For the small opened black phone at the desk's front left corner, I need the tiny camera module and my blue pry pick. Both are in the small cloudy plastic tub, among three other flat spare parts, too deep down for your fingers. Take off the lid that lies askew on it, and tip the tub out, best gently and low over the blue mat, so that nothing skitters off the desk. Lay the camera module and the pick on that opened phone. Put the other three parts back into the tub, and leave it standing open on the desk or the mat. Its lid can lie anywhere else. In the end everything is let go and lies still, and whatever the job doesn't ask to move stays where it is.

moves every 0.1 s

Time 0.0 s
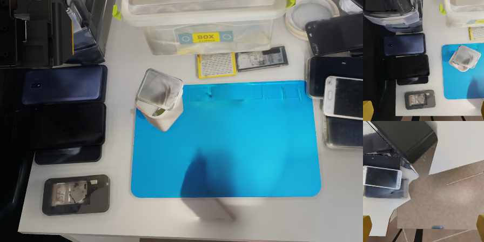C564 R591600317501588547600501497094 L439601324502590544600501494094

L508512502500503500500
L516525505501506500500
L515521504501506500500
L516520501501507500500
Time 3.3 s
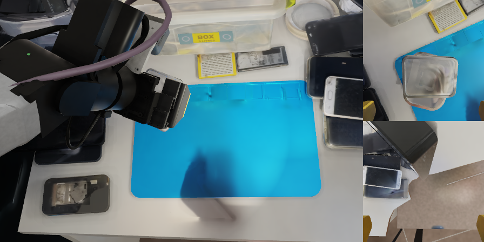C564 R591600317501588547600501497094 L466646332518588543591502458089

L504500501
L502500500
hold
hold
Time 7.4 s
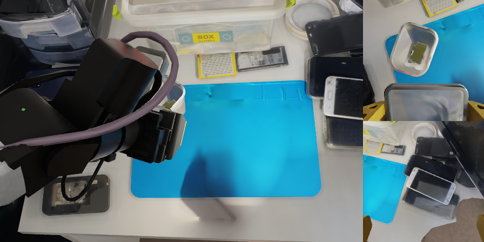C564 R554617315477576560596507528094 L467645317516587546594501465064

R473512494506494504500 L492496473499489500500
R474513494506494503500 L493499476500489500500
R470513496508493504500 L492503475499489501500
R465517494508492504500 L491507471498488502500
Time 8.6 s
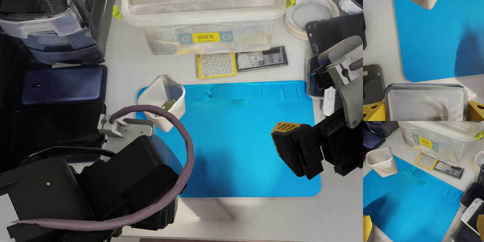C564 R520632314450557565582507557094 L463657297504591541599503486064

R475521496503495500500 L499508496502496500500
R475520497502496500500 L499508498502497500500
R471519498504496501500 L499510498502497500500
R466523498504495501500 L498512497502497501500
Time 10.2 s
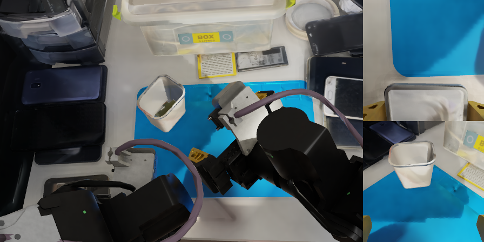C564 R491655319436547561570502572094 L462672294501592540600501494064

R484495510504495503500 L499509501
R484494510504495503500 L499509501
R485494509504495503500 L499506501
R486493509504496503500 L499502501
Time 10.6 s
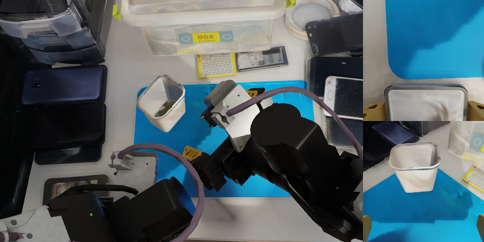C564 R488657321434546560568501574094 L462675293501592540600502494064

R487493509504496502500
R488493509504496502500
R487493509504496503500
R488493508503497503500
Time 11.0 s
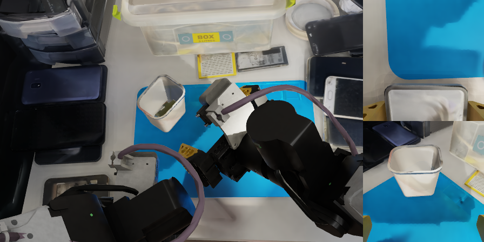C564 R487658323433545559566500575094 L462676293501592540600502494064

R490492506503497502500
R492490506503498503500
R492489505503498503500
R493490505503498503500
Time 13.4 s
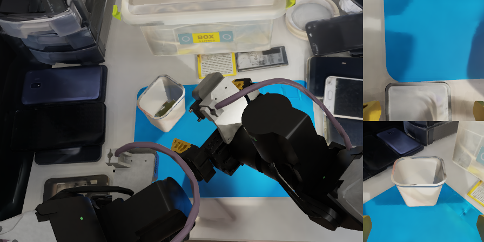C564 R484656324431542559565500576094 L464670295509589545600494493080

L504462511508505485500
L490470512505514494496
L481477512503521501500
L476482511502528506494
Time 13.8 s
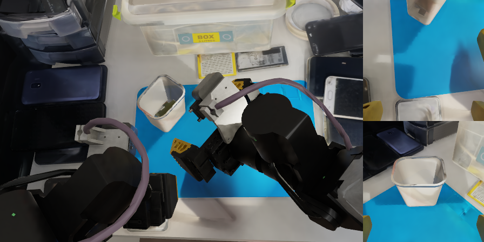C564 R484656324431542559565500576094 L461659302521583552598484486075

L477484509501533508500
R493507504501500502500 L479482508501536508495
R485514507502501503500 L484476509503539506500
R481520508502501503500 L490467514505540503495
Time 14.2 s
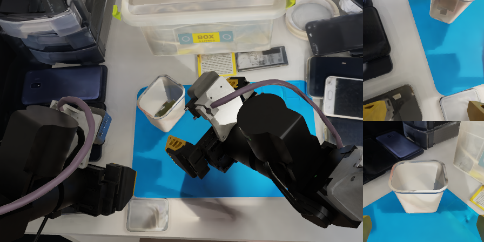C564 R481658327430539559565500576094 L448656306523587544594493465069

R482520507502501502500 L492464515507541501500
R483514507 L491464516508541501494
R483509507 L490467516507541501500
R488504503 L499473512508533499500
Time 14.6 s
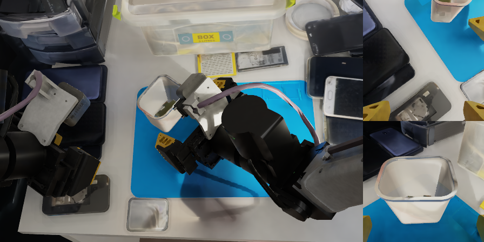C564 R477664330430538560565500576094 L440649311531589535580496440063

R490503503 L500473513510531498500
R490504502 L497474511508527498500
R491504502 L497475513508522498500
R491505501 L503480510508516497500
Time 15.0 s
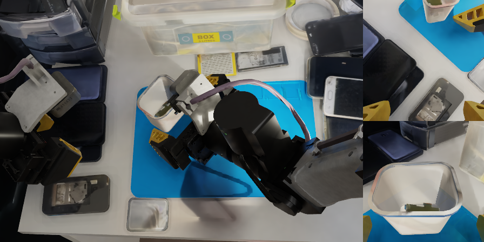C564 R474664332430537561565500576094 L437645314536588530565499424063

R490505502 L506484505507511496500
R490506502 L506486503505507496500
R490507502 L506487503504505496500
R491508502 L506487504504503496500
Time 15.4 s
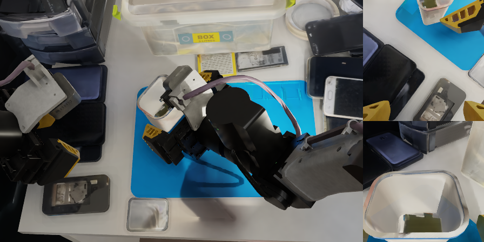C564 R471665335429536561565500576094 L438644314538588530561500421063

R492508501 L505487504503503496500
R493508500 L504490503503502496500
R493507500 L503494502502501497500
R493507501 L502498500
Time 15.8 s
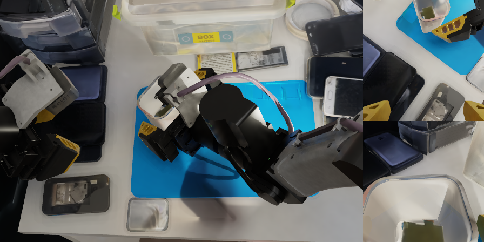C564 R469666336429536561565500576094 L439642315542586531559500419063

R493507500 L501498500
R496507498
R497506497
R498506496499500499495
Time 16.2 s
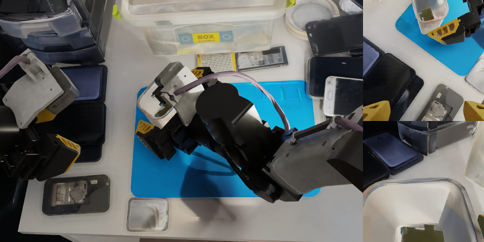C564 R468666337429536561565500576093 L439642315542585531559500419063

R498505496499500499495
R498506496499500499494
R498505496499500499494
R498504496499500500494
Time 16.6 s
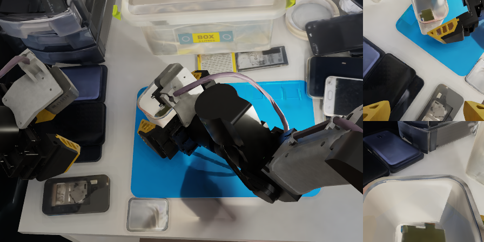C564 R468667337430537560565500576084 L439641315542585531559500419063

R499502497500500500494
R500501499500501500494
R500500500500501500494
R500500500500501500494
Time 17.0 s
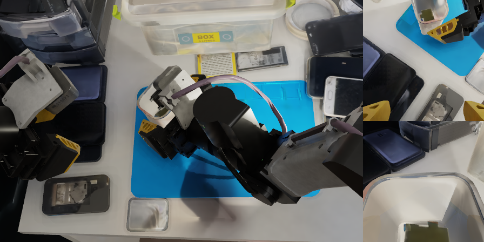C564 R468668336430538561565499576075 L439641315542585531559500419063

R500500500500500500494
R500500500500500500494
R500500500500500500494
R500500500500500500494
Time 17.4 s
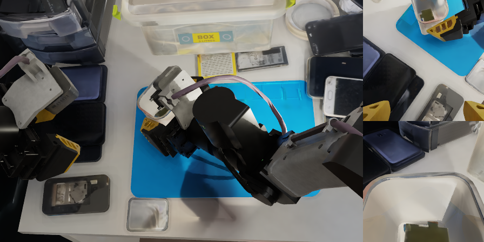C564 R468668336430538561565499576066 L439641315542585531559500419063

R500500500500500500494
R500500500500500500494
R500500500500500500494
R500500500500500500495
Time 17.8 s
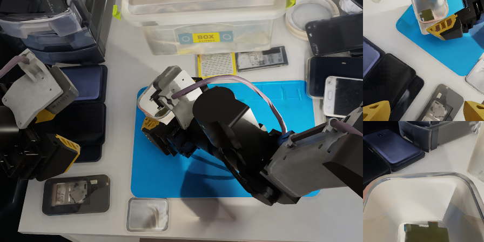C564 R468668336430538561565499576063 L439641315542585531559500419063

R500500500500500500495
R500500500500500500507
hold
hold
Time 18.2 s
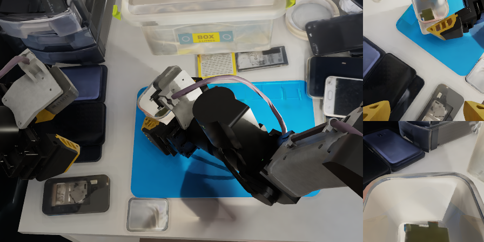C564 R468668336430538561565499576063 L439641315542585531559500419063

hold
R499487501501500503500
R498473501503500505500
R500469500506501502500
R502465499508503499500
R505465497512505493500
R507468497515507487500
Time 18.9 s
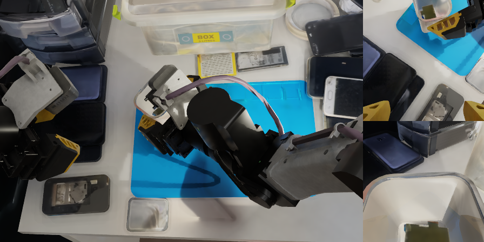C564 R468664335434538564567493574063 L439641315542585531559500419063

R511474497517509482500
R514477498518510480500
R515475500519511481500
R516473501519511481500
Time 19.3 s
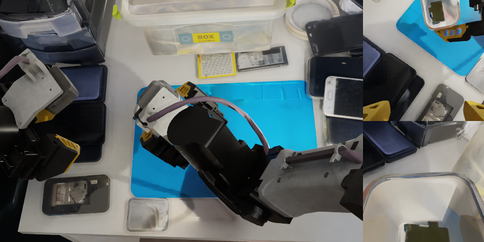C564 R471664332448543574568469566063 L439641315542585531559500419063

R517473501519512480500
R516473501519512480500
R514471502519511480500
R513471502518511480500
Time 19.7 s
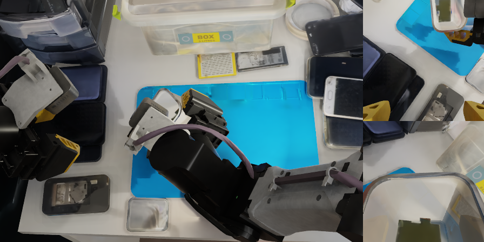C564 R474663330464542584563445555063 L439641315542585531559500419063

R513474502515509478500
R513477501512508476500
R513479501510507476500
R511479501510506477500
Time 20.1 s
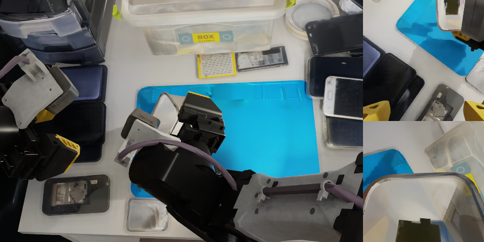C564 R478661329481542589548425546063 L439641315542585531559500419063

R510481500510506477500
R510484500509506476500
R510489500508506475500
R511494500508506474500
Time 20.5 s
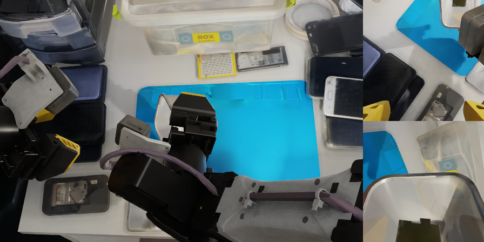C564 R480659328495540591528413540063 L439641315542585531559500419063

R512496500508506474500
R512494499507506473500
R512492500506504477500
R512491501506502482500
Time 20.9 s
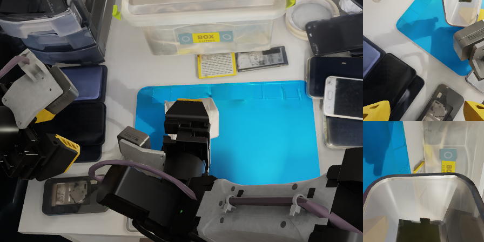C564 R483659327508537593506407536063 L439641315542585531559500419063

R514492501505500485500
R517495501503499485500
R520497500501498485500 L508503503500502500500
R523497500500497484500 L516506506500504500500
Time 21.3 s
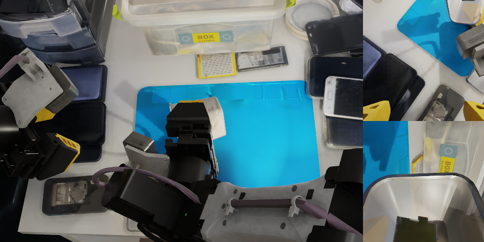C564 R486660326511534593494407535063 L440641316542585532559501419063

R523492502501497486500 L520508507500505499500
R522486502501497487500 L521512504498505499500
R523483504501497488500 L518513502497504499500
R523483505501498488500 L517514500496504499500
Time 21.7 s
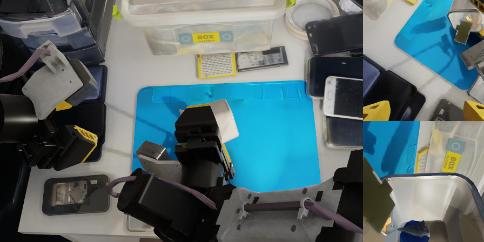C564 R490661326510534594481408535063 L446641319545583532554503416063

R524485505500498488500 L515515499496503500500
R523487504500497488500 L514515499497503500500
R522487504500497488500 L512515498496503500500
R522487504499497488500 L512516497495503500500
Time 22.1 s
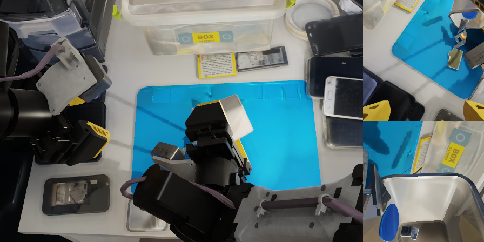C564 R495660326512533594470411535063 L450642321547583531552503415063

R521488503499497488500 L512517497496503500500
R520489503499496489500 L512515497497503500500
R519490503499496489500 L512517496496503501500
R519490503499496489500 L511518495495503501500
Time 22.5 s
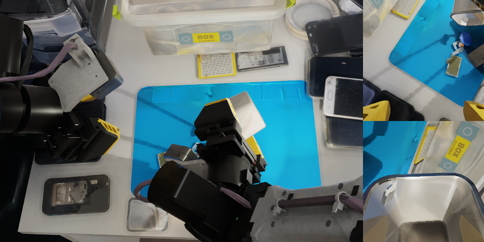C564 R500659327512532594460415534063 L453643322548582531550504413063

R515490502499497492500 L508518494495503501500
R514490502499497491500 L505516494495502501500
R514490502499496489500 L503514494496502501500
R514491503499497490500 L503514493496501501500
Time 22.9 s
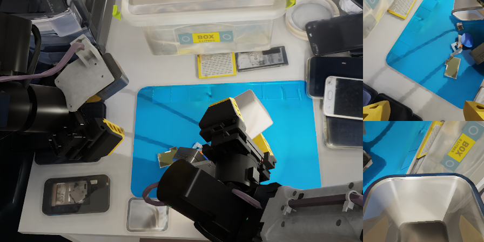C564 R502659327512532594451420534063 L454644322548582530549503413063

R515491503498496488500 L503513493496501501500
R515491503498495487500 L502513493496501501500
R512490502499496490500 L501512494496501501500
R510491502499498493500 L500509496
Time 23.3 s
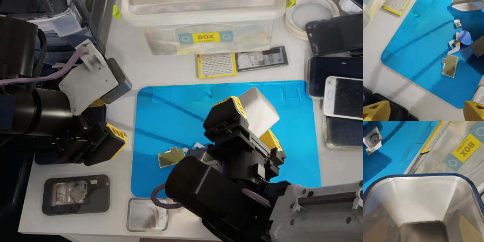C564 R504659327512533594441426533063 L455646321548583527548501413063

R508491501499499496500 L500504497
R508491501 L500502499
R507491501
R507491502
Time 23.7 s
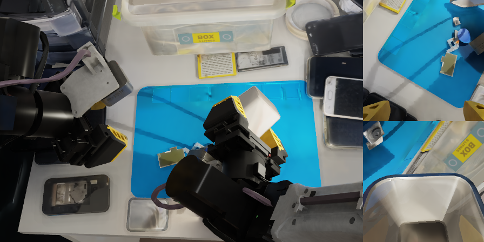C564 R504658327512533594440427533063 L455647321548584526548500412063

R506493501
R505498500
R503501499
R502501500
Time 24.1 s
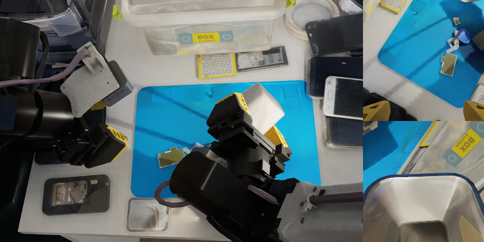C564 R506657328512533594439428533063 L455647321548584526548500412063

hold
hold
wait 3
R502500497501502508500
R505499495502504516500
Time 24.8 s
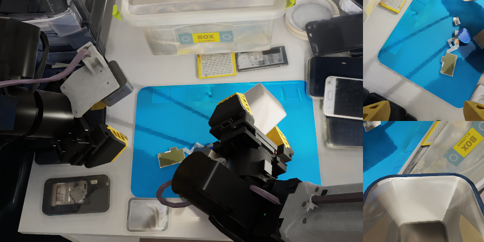C564 R507657327512533594441427534063 L455647321548584526548500412063

R506498494502506522500
R504496493502507527500
R503496493502507529500
R504497492502507530500
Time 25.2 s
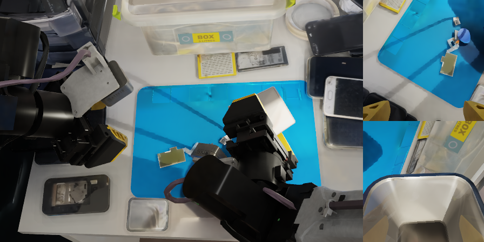C564 R509656326511534594458416535063 L455647321548584526548500412063

R504499492502507530500
R503498492502508530500
R502498492503508531500
R502498492503508531500
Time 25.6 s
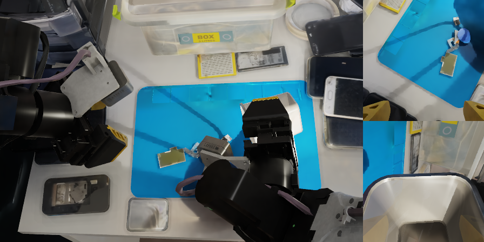C564 R513655323510534594487407535063 L455647321548584526548500412063

R502500491502507530500
R502499490502507530500
R501499490502506531500
R500500490502506532500
